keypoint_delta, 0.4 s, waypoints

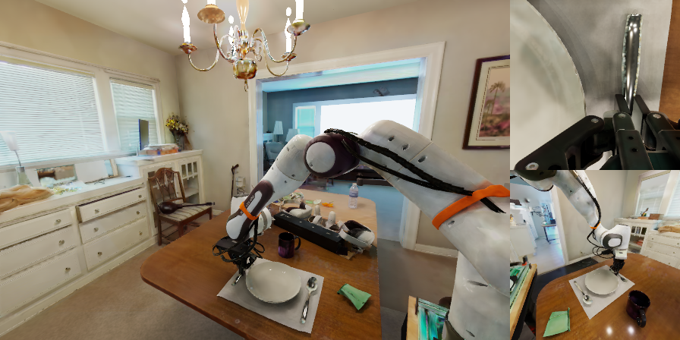R -62 610 775, -1 100 -2, -89 0 46, 10. Camera 627, 0 21 98, 100 1 0

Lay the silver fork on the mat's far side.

R500498500516501489484501507
